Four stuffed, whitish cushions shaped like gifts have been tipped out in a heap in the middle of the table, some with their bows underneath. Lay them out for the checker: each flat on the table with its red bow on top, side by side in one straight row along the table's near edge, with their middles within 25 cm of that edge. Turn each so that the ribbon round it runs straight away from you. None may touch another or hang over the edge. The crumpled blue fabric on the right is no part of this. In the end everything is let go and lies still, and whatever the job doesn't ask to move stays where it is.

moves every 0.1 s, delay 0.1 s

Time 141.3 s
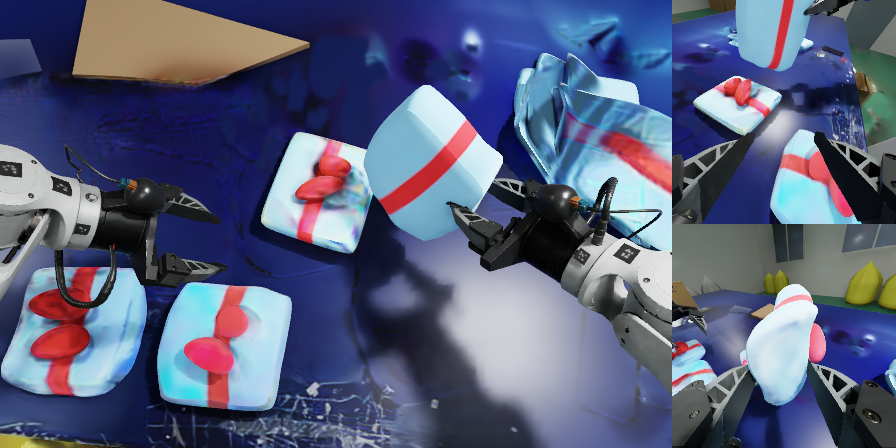C567 R536647325438539568575504566054e605587214 L455662312574567511527485405081e378628232

R525510452521484475490
R526512453521484475490
R527513454522484475490e490476476
R529514454522485475490e491478481
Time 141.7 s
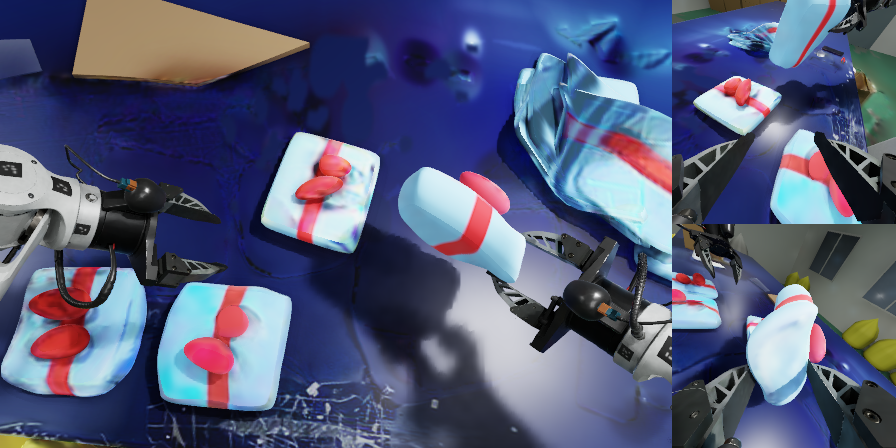C567 R547651305436539566548453574054e602580198 L455662312574567511527485405081e378628232

R531517454521485475490
R531518455522485476490
R531519457522485476490
R531521456523485475490
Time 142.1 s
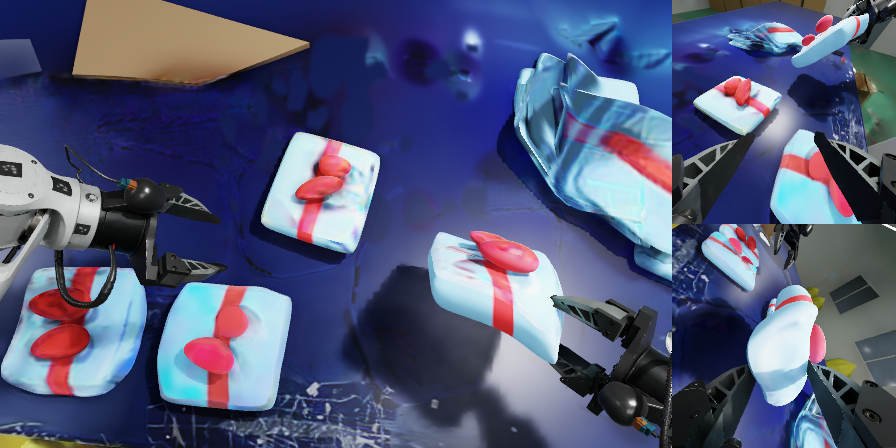C567 R559658287435540564507419558054e598575190 L455662312574567511527485405081e378628232

R533524454524484475490
R531528457522486478490
R528531460520487480490e505506508
R518527474512492488490e509504516
